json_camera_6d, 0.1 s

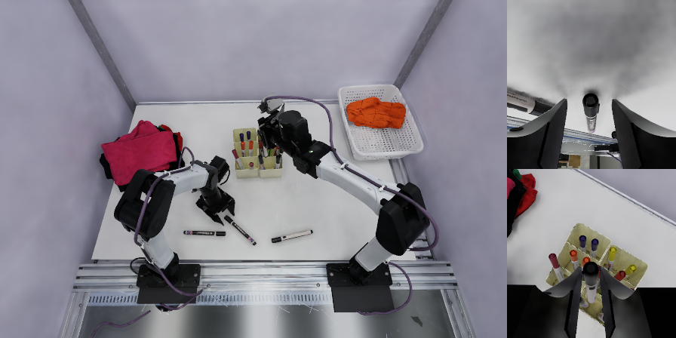R 29 -124 892, -52 -51 69, 82 -53 23, 18. L -99 173 1006, 14 60 78, 68 -64 37, 48. Camera 970, -2 -51 -86
{"right": {"position": [0.029, -0.124, 0.892], "rotation": [-0.247, -0.680, -0.690, 0.816, -0.530, 0.231], "gripper": 0.018}, "left": {"position": [-0.099, 0.173, 1.006], "rotation": [-0.721, -0.482, 0.499, 0.679, -0.635, 0.368], "gripper": 0.048}}

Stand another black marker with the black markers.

{"right": {"position": [0.027, -0.109, 0.922], "rotation": [-0.229, -0.665, -0.711, 0.817, -0.528, 0.231], "gripper": 0.014}, "left": {"position": [-0.099, 0.173, 1.006], "rotation": [-0.721, -0.482, 0.498, 0.679, -0.635, 0.368], "gripper": 0.048}}
